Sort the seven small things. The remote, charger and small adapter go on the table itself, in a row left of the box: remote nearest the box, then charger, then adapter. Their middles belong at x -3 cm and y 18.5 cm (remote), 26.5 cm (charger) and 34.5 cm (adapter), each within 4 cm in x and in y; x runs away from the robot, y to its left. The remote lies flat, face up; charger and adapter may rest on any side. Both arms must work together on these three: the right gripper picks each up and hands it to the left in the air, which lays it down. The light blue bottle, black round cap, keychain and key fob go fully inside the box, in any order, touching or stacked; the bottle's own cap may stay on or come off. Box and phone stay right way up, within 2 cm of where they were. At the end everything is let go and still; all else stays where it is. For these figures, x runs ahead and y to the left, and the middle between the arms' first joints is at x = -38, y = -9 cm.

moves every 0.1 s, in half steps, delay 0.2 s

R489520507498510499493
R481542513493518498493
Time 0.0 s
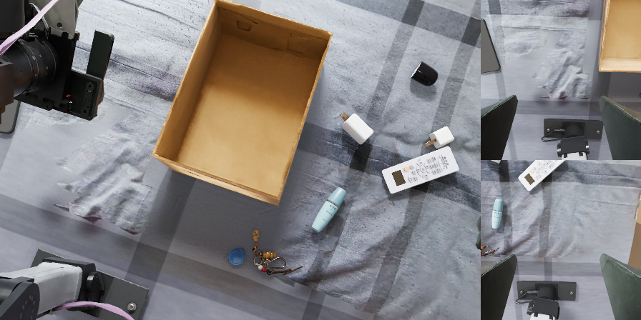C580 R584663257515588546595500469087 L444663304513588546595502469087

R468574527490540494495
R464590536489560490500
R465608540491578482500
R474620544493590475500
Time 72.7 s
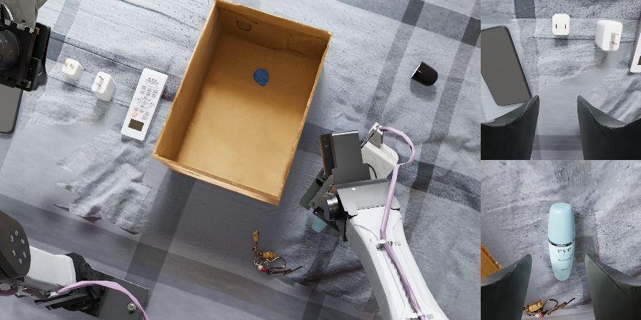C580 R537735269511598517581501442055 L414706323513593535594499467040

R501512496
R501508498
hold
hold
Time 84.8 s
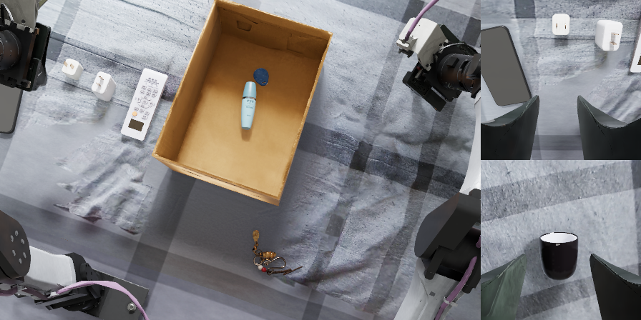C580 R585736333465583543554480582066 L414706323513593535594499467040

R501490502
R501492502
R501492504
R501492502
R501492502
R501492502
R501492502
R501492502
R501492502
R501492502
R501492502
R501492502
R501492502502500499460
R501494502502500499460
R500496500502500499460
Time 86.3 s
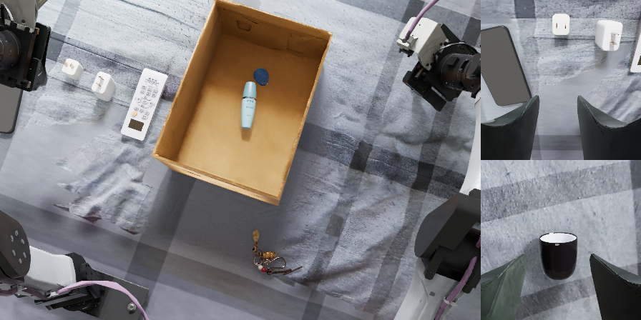C580 R585736333465583543554480582057 L414706323513593535594499467040

R500496500500500500465
R500496500500500500465
R500496500502500499466
R501496502
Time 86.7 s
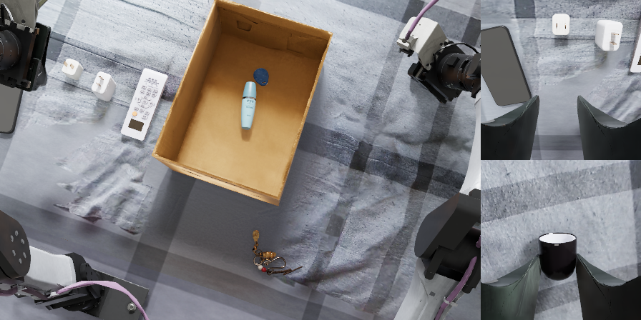C580 R585736333465583543554480582035 L414706323513593535594499467040

hold
hold
hold
hold
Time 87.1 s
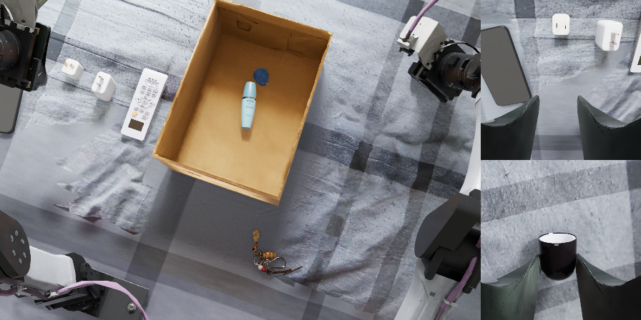C580 R585735333465583544554479582035 L414706323513593535594499467040

hold
hold
hold
hold
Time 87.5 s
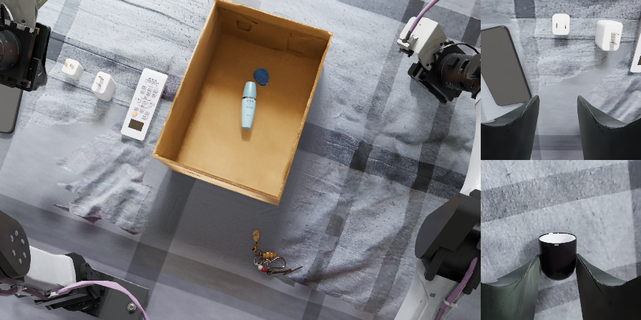C580 R585735333465583544554480582035 L414706323513593535594499467040

hold
R503476503
R504452507504500499490
R498398509510498499490
R490368501513498501490
R455362487511498503490
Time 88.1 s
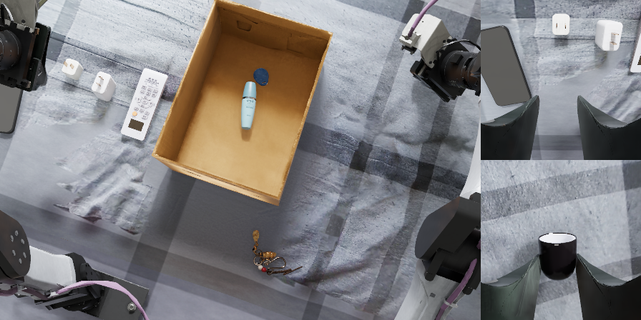C580 R584730332465583544554480582035 L414706323513593535594499467040

R426372476508500506490
R386390474504500507490
R360410485503502510490
R342442496501502510490
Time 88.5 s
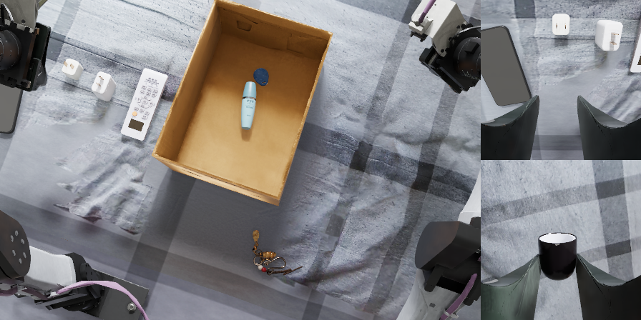C580 R578707330464580548554475581035 L414706323513593535594499467040

R340464498497506513490
R343484502495510512490
R346490505495512512490
R344510514492512510490
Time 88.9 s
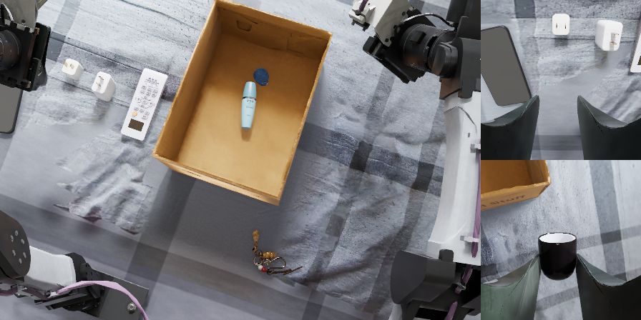C580 R551693330458574552552473581035 L414706323513593535594499467040

R345528522492514510490
R350558529492514508490
R357590531489514507490
R385650534483516505490
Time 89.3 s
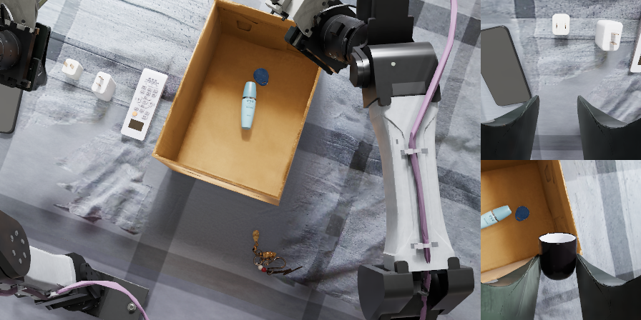C580 R522689333452569555554473580035 L414706323513593535594499467040

R410700536478516502490
R452716529477514498490
R478706520478514495490
R497670511482512494490
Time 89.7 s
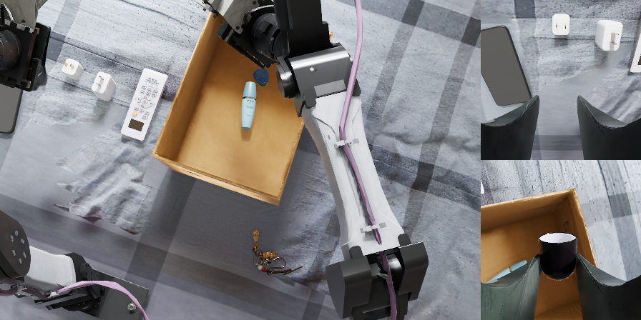C580 R499701339448564557556475579035 L414706323513593535594499467040

R502640506486508495490
R501616502488506495490
R501608498488504493490
R503600497488504493490
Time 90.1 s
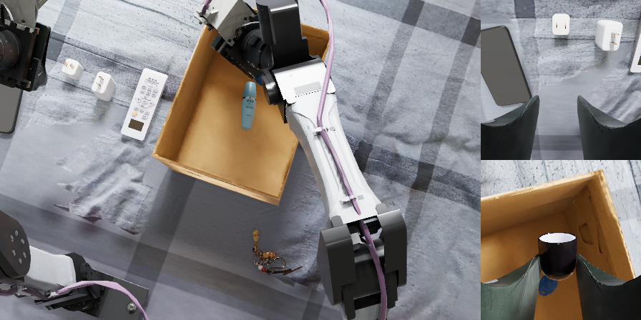C580 R498719341450565557559478577035 L414706323513593535594499467040

R503596495488504493490
R503586495488504493490
R503578495488504493490
R503570495490504492490
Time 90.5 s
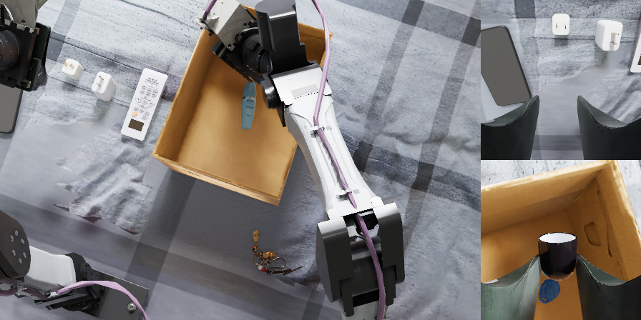C580 R497724342450565557560478577035 L414706323513593535594499467040

R503568495490504492490
R503570495490504492516
R503562495490504492516
R503540497493502496514
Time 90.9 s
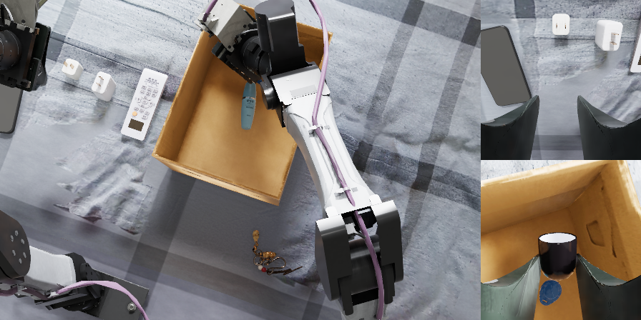C580 R498727342450566557560479577035 L414706323513593535594499467040

R502514499
R501496502
R501492502
R501492502
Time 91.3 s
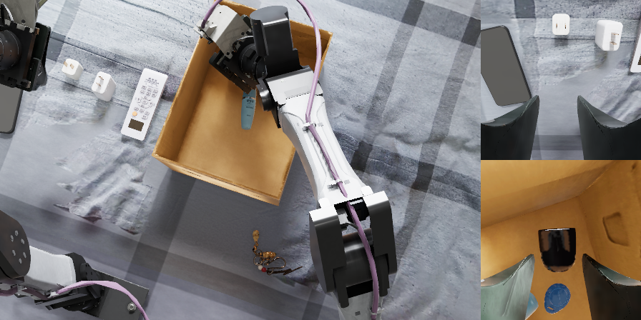C580 R498734341453569554560480577049 L414706323513593535594499467040

R501492502
R501494502
R499492502
R499492502
R499492502
R499492504
R499492504
R499492504
R499492504
R499494502
R501496502
R501496502
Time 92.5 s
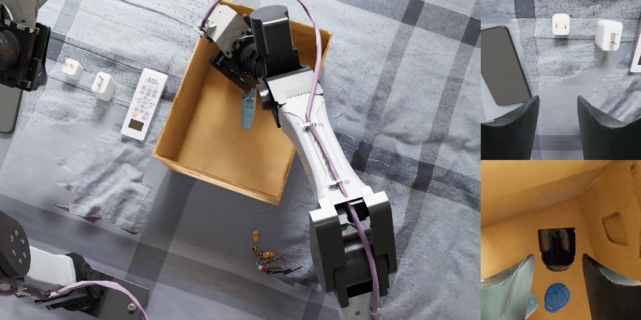C580 R498734341453569554560480577049 L414706323513593535594499467040

R501496502
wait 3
R497450505507500502500
R495400512511500503500
R501388489509498502500
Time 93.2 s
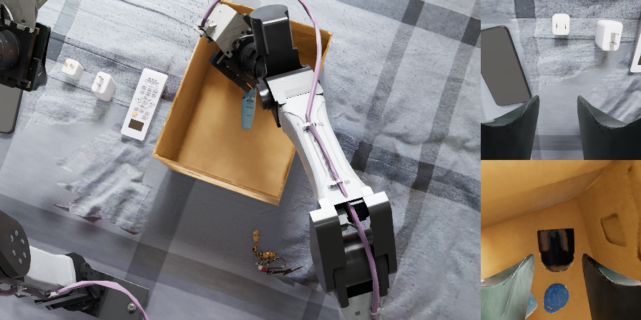C580 R498733341453569554560480577049 L414706323513593535594499467040

R506384469508498500500
R513388422502492493500
R519400383495488487500
R520416356491484482500
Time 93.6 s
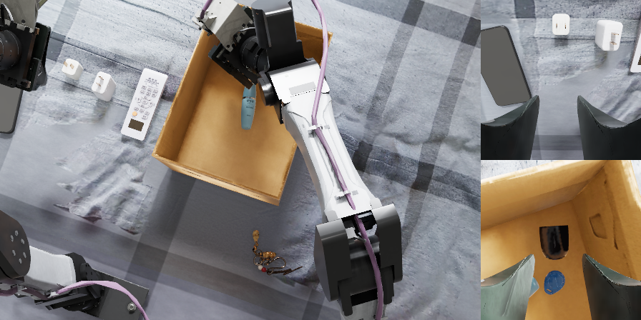C580 R499722338453570554560480577049 L414706323513593535594499467040

R519428350490482478500
R523440343490480476500
R527448344489480474500
R531456343487478473500
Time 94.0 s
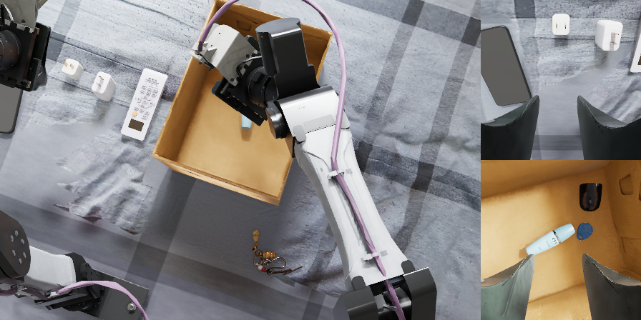C580 R502708315455578544553484583049 L414706323513593535594499467040

R532462345486478471500
R533472342486478471500
R535480342486478471500
R535494340486480471500
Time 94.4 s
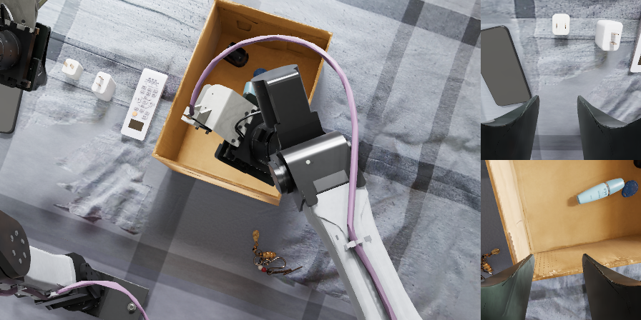C580 R506699287461588529542489590049 L414706323513593535594499467040

R535508342485484473500
R531544359487486474500
R528572379488488478500
R521614416486490477500
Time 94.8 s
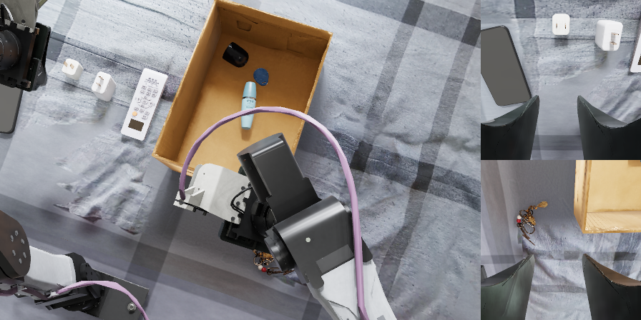C580 R509696260470594516530494595049 L414706323513593535594499467040

R513640449484494477500
R508626475487498481500
R508602483490500484500
R510560489495500489500
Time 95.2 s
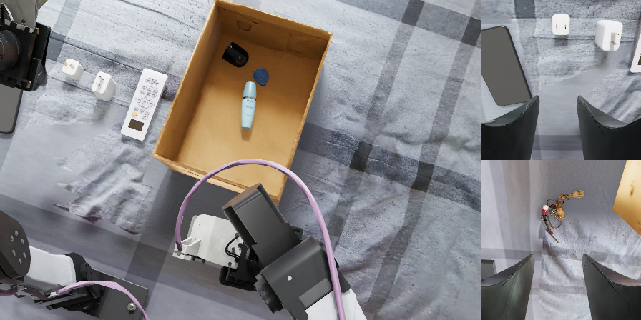C580 R510712248477597508523498597049 L414706323513593535594499467040

R513534488496500491500
R513522488496500493500
R512522489498500492500
R512522489498500492500
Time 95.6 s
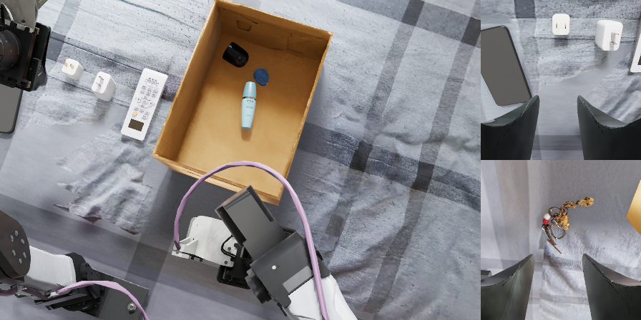C580 R509720248480598506523499597049 L414706323513593535594499467040

R513522488496500493500
R512516491497500495500
R507510496
R504504499
hold
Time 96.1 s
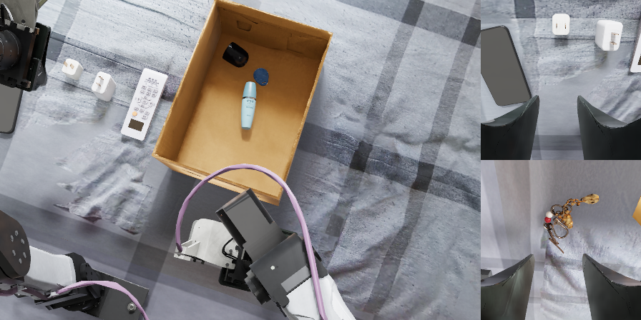C580 R511722247482598504524500597049 L414706323513593535594499467040

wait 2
R500522500500506500505
R500542500500512500505
R503554495498518499500
R502556493495520497500
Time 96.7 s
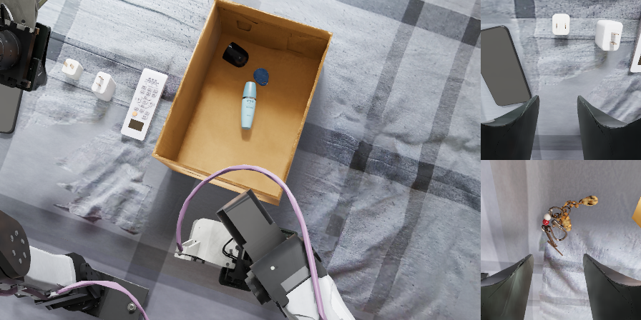C580 R510724247482598506524499597052 L414706323513593535594499467040

R501548496498518499500
R501540496498512499500
R501530496498508499500
R497524497
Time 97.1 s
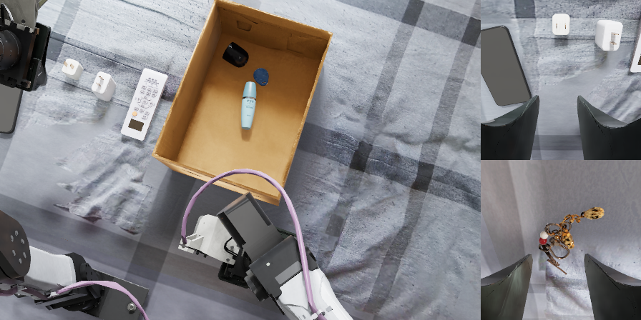C580 R511734247483598507532499595054 L414706323513593535594499467040

R497520497
R497516497
R499510496
R498504499
